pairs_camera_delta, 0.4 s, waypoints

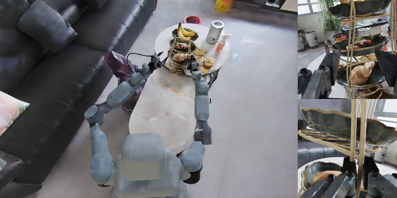R 314 -344 1320, -26 -91 33, 94 -31 -13, 8. L 119 -322 1196, 66 -67 35, 75 63 -21, 50. Camera 1213, -2 -48 -87

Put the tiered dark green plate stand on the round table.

R: position x=+5 y=+2 z=+6 rotation rx=-0.6 ry=+0.2 rz=+0.5 grip=+15 | L: position x=+0 y=+0 z=+0 rotation rx=-0.1 ry=+0.1 rz=+0.0 grip=+1
